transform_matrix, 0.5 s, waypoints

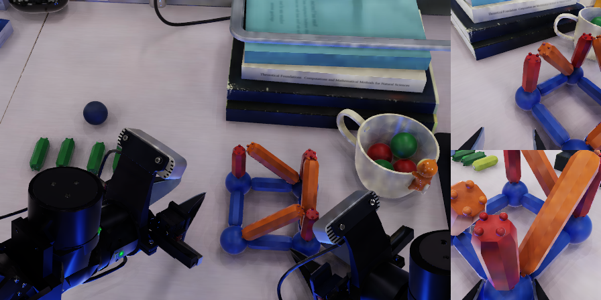R 307 -91 19, 64 67 -38, 72 -69 -1, 34. L 341 58 63, 76 -55 -35, -57 -82 3, 35. Camera -41 -26 609, 63 6 -77, 10 -100 0
right matrix: 0.263 0.724 0.637 0.307 0.270 -0.689 0.672 -0.091 0.926 -0.005 -0.377 0.019; gripper: 0.034
left matrix: 0.300 -0.575 0.761 0.341 -0.174 -0.818 -0.549 0.058 0.938 0.032 -0.345 0.063; gripper: 0.035

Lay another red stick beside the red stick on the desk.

right matrix: 0.263 0.723 0.639 0.307 0.269 -0.691 0.671 -0.091 0.926 -0.004 -0.376 0.019; gripper: 0.000
left matrix: 0.176 -0.685 0.707 0.372 -0.169 -0.729 -0.664 0.017 0.970 -0.002 -0.244 0.065; gripper: 0.036
